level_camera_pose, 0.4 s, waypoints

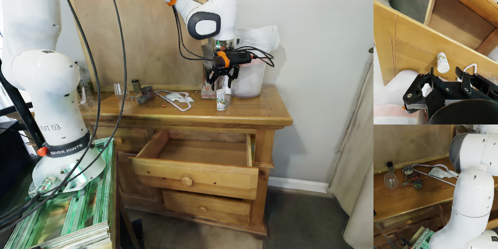R 130 241 801, -3 96 27, -99 1 -14, 70. Camera 349, -5 46 89, 99 10 0
R532560450497596527401501486070

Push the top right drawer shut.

R524560434488592538401489495070
